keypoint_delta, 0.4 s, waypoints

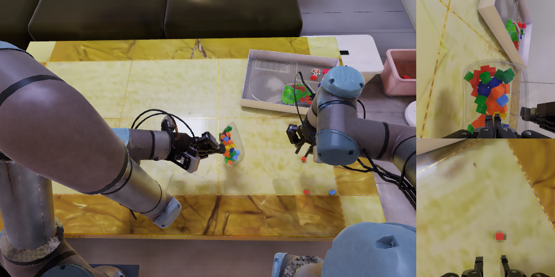R 247 772 382, -3 100 -1, 87 2 -49, 22. L 6 751 383, 84 50 19, 49 -86 11, 4. Camera 857, -4 87 49, 100 4 0

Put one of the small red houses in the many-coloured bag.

R514517496501500502512498503 L500500500498504500502496501
